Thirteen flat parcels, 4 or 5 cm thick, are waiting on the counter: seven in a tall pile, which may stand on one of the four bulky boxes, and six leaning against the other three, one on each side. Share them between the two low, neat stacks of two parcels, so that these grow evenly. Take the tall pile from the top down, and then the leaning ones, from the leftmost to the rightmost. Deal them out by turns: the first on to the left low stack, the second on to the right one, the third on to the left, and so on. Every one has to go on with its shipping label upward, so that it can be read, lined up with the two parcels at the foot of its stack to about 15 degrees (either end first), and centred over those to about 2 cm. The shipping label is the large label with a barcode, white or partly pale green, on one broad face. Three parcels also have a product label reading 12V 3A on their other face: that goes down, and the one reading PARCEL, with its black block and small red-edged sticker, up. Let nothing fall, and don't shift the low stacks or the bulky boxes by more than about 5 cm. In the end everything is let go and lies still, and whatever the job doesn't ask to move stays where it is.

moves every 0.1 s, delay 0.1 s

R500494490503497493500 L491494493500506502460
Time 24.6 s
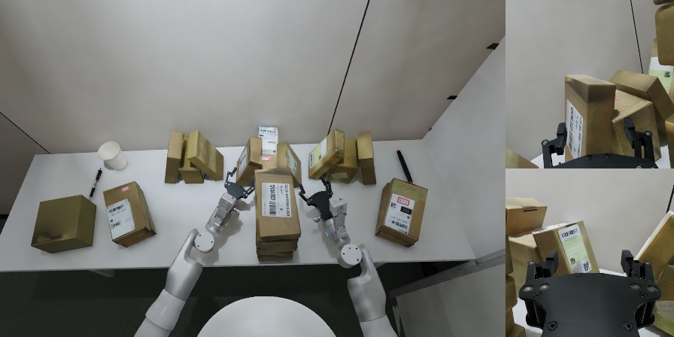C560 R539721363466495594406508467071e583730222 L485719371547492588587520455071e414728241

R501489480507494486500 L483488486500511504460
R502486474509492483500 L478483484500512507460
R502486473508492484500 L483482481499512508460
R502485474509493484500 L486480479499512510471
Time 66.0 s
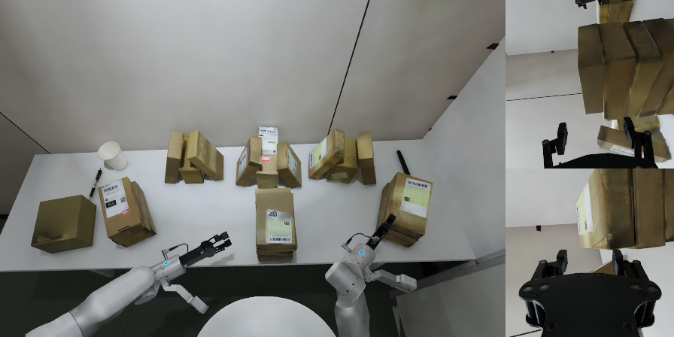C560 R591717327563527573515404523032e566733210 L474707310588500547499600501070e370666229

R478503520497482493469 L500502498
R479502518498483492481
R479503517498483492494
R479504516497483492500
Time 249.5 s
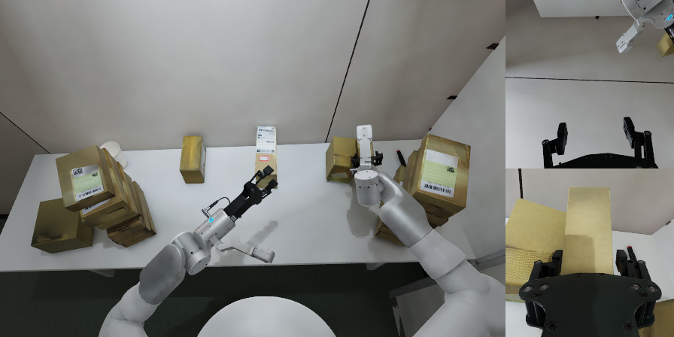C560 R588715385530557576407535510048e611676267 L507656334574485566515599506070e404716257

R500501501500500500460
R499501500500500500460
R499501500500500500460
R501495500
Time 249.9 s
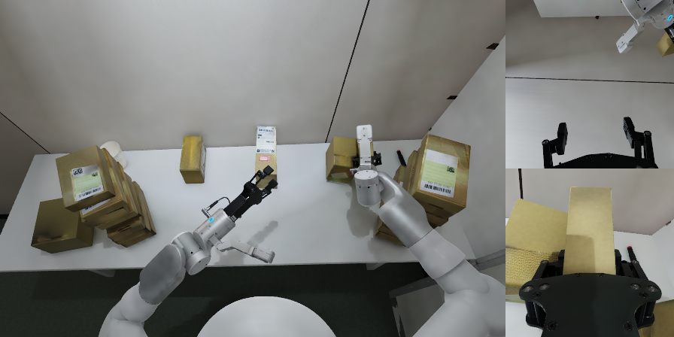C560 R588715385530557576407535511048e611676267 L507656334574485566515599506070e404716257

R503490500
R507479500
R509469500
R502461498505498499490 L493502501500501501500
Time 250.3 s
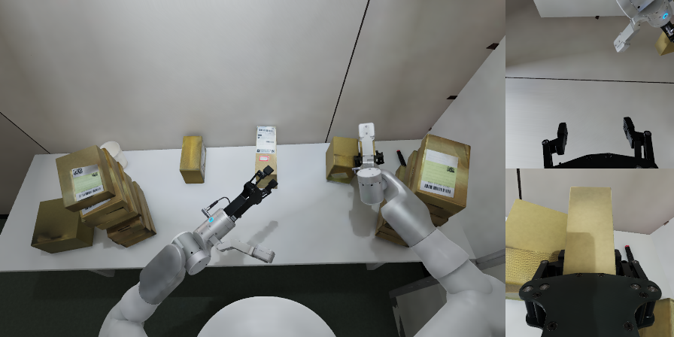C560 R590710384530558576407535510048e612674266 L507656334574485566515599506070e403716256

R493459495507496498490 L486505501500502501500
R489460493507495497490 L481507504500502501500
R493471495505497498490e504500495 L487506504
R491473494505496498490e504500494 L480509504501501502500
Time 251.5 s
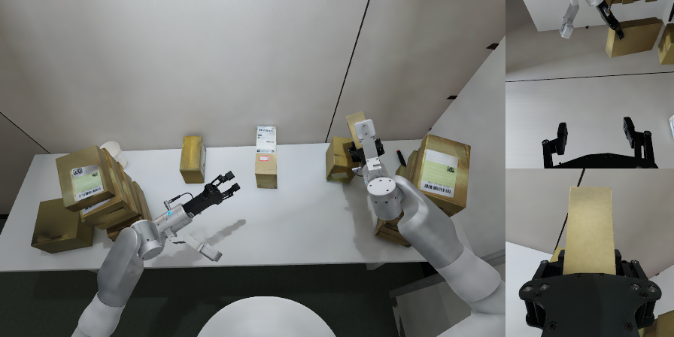C560 R571680374505540591409539488048e619668256 L479667336585488552508599509070e386707240

R481484491505489502490 L473510505501502503500
R481488491505489503490 L474510505501502502500
R473489489506485505490 L472511504501504502500
R469493487506482506490 L469512507501503502500
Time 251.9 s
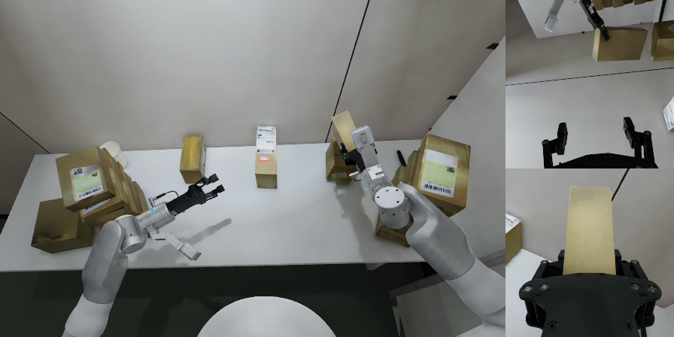C560 R560675370484533593411535472048e622667251 L468672338588490547505599511070e383703237

R470496488505483506490 L472510505502502502500
R471498487503483506490 L483506504
R469499487503483507490 L494502503
R472499488503484507490
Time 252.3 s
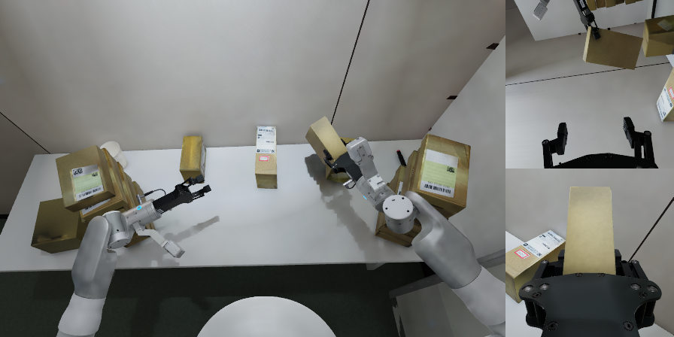C560 R546674365457525587418528451048e624668246 L461674339589491545504599512070e382702236

R475500490502487506490
R482499493501490504490
R484499494501492503490
R487498495501494503490
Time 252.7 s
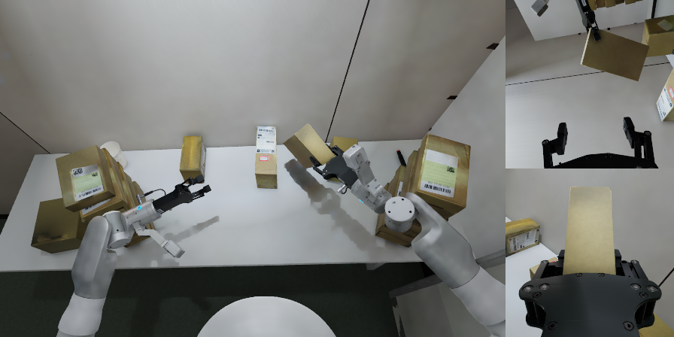C560 R537675361442521579425524438048e624669246 L461674339589491545504599512070e382702236

R488498495500494503490
R490498496500495502490e498507503
R492497497501497502490e498507502
R493497498501497502490
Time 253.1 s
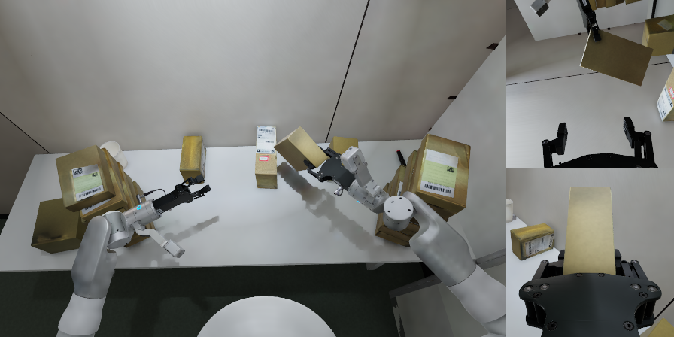C560 R533675360436519574429521433048e623670247 L461674339589491545504599512070e382702236

R493497497501497501490
R493496498501497501490
R494496498501497502490
R497497499
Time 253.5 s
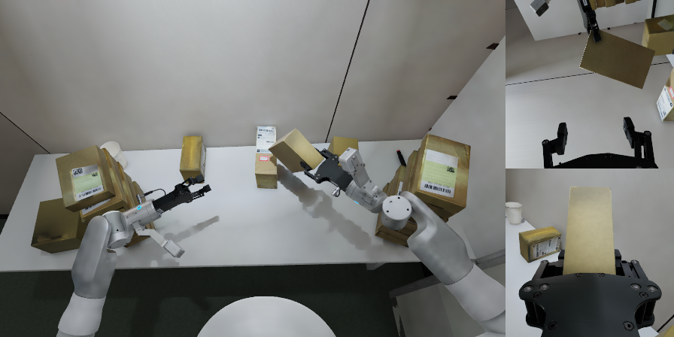C560 R530675358432518571432520430048e623671248 L461674339589491545504599512070e382702236

R499498500
R499497500
R500497500
R500497500
R500497500
R500497500
R500497500
R500498500
hold
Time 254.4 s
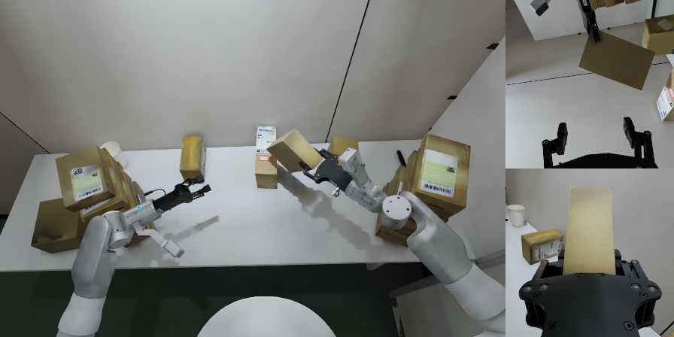C560 R530675358432517571432520430048e623671248 L461674339589491545504599512070e381700236

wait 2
R492495497506496496490 L503490501494495503500
R484491494511493492490 L506479502489490505500
R479490492512491491490 L511474497488491507500
R479491491513491491490 L511474497488491507500
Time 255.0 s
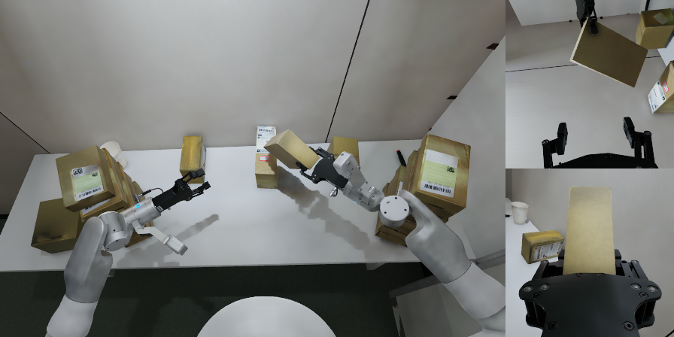C560 R525672356428515567440535428048e622671250 L463668341583503556498600498070e377693236

R479490492513491492490 L511474497489490507500
R479491492513491492490 L512474496489490507500
R480491493513492492490 L513474497489490506500
R480491493513492493490 L514473498490490506500
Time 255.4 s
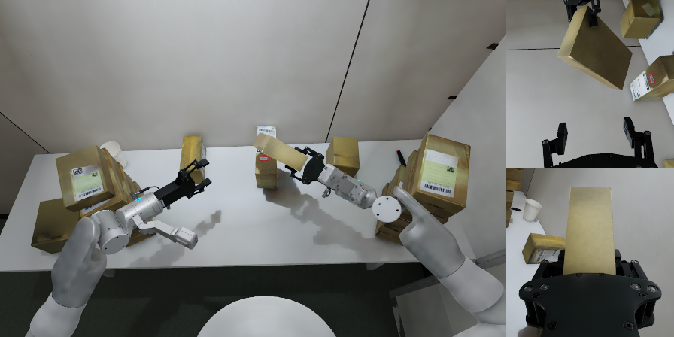C560 R516667353421512561455556431048e620671254 L465660342571523567490597477070e376684244

R480490492514492493490 L517473499490491506500
R480491492514492493490 L518473500490491507500
R479491492514492494490 L513480499495495504500
R479491492515492494490 L508487498
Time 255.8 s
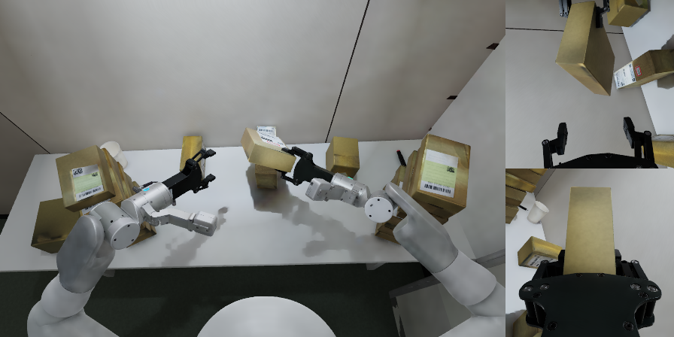C560 R508663350416508553469574440048e618670258 L471652342560538571486592463070e380679258

R481492493514493494490 L502499500e496491497
R484493495511494496490 Le495490495
R487494496509495497490
R493498498505498498490
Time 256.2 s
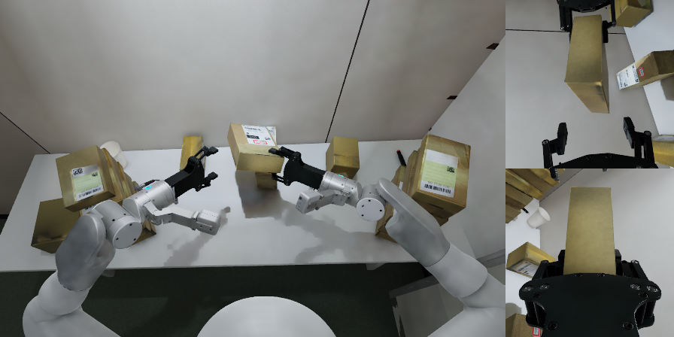C560 R501659347411505546480586452048e616670261 L471652342559538571486592463070e380677260

R495499499504499498490
R494498498504498498490
R492497498505497499490e496505505
R493498499505498499490e496506505 Le496492495
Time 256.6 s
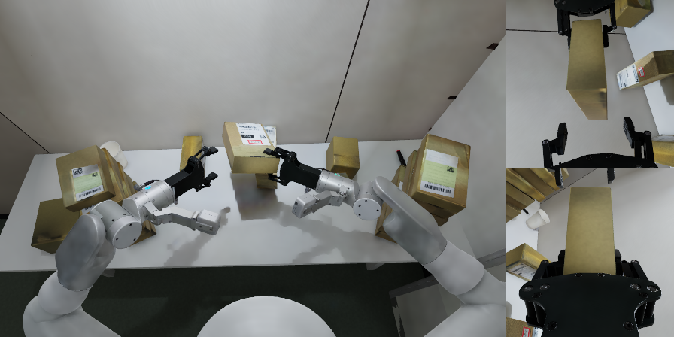C560 R498657346410504544484589458048e615670263 L471652342560538571486592463070e380676259

R494499499504498499490 Le496491495
R494498498504498498490
R496499499503499499490
R498499500
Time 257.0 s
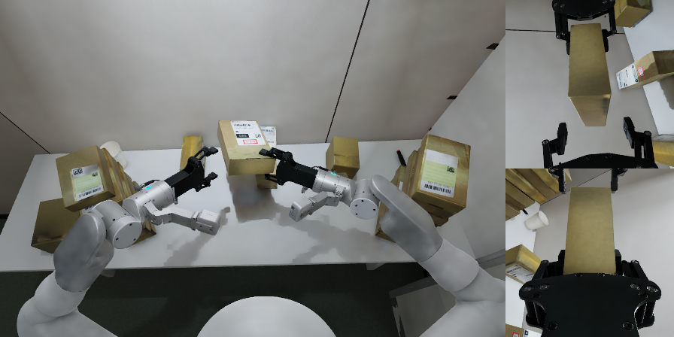C560 R496657345409503541486592463048e614671264 L471652342560538571486592463070e379675259

hold
hold
hold
hold
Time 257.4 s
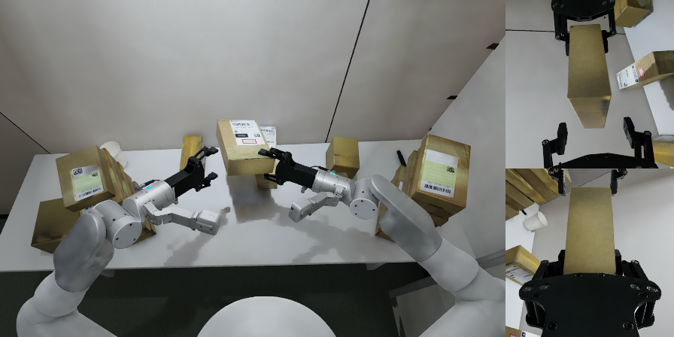C560 R496656345409503541486592463048e614671265 L471652342560538571486592463070e379675259

hold
L507504509500501499500
L513508516499502499500
L513509514
L511507511
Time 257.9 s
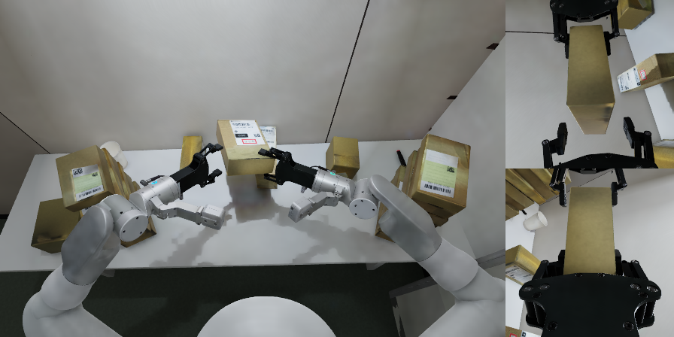C560 R496657345409503541486592463048e614671265 L475654346561538569486591462070e381676262

L510506511
L509505510
L507504508
L506503506
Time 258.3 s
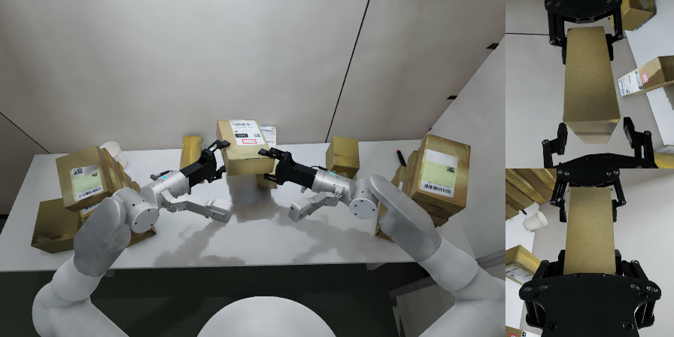C560 R496657345409503542486592463048e614671265 L478656350561538569486592462070e384677266

L504502504
L503501504
L504502505
L505503506
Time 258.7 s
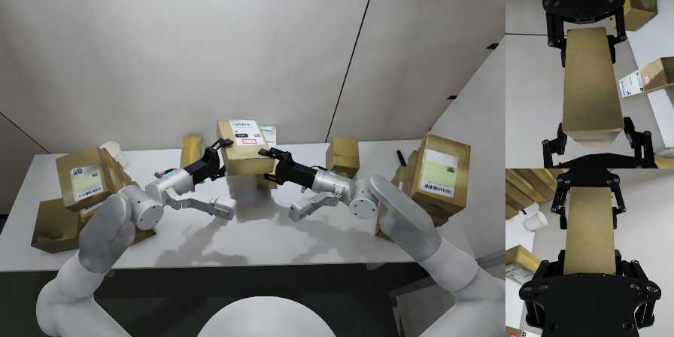C560 R496657345409503542486592463048e614671265 L480657352561538569486592462070e385677268

L504503505
L502501503500500500460
L501500501500500500460
L500500500500500500460
